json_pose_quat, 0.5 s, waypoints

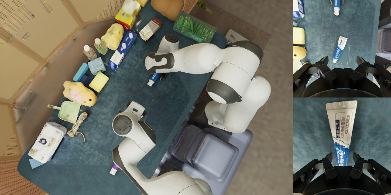R 429 -251 27, 0 37 -93, -100 -1 0, 62. L 395 54 228, 1 -11 -99, -100 1 -1, 85. Camera 315 61 1283, 7 -13 -99, -86 -51 0
{"right": {"position": [0.429, -0.251, 0.027], "rotation": [0.135, -0.697, 0.692, 0.132], "gripper": 0.062}, "left": {"position": [0.395, 0.054, 0.228], "rotation": [0.034, 0.704, -0.708, 0.041], "gripper": 0.085}}

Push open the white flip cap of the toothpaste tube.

{"right": {"position": [0.433, -0.253, 0.024], "rotation": [0.134, -0.697, 0.692, 0.134]}}
